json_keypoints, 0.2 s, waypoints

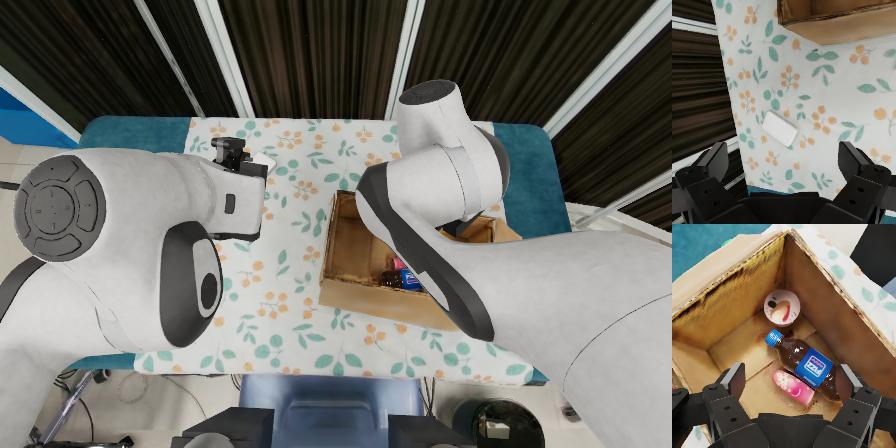R 454 -205 217, -30 -28 -91, -70 71 1, 73. L 488 149 362, 50 -8 -86, -86 12 -50, 85. Camera 244 -14 848, 36 2 -93, 4 -100 0
{"right": {"points": [490.3, -170.8, 326.9, 487.2, -237.6, 217.0, 421.7, -171.4, 218.0]}, "left": {"points": [428.2, 158.4, 466.2, 443.0, 155.7, 336.1, 532.8, 142.8, 388.9]}}

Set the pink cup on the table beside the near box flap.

{"right": {"points": [490.6, -188.2, 275.5, 474.1, -259.4, 170.7, 415.7, -193.5, 172.1]}, "left": {"points": [428.4, 158.2, 466.6, 443.2, 155.9, 336.5, 533.0, 142.6, 389.3]}}
